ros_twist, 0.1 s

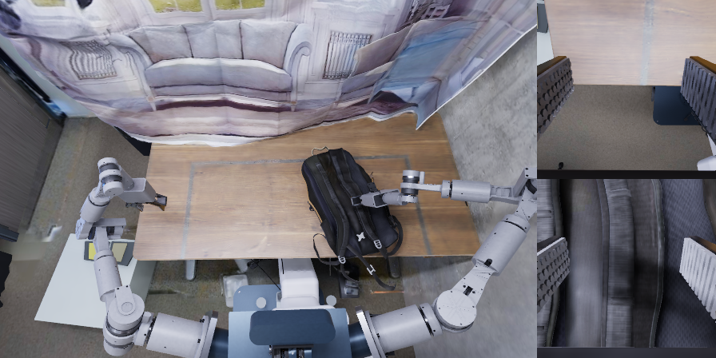R 449 -332 178, 39 12 -91, 23 -97 -3, 69. L 391 451 289, 0 0 -100, 0 -100 0, 67. Camera 6 36 1322, 42 0 -91, -3 -100 -1

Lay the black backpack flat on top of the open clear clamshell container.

right_twist: {linear: {x: 0.007, y: -0.003, z: 0.065}, angular: {x: 0.02, y: -0.07, z: -0.01}}
right_gripper: {position: 0.070}
left_twist: {linear: {x: 0.000, y: 0.000, z: 0.000}, angular: {x: 0.00, y: 0.00, z: 0.00}}
left_gripper: {position: 0.070}
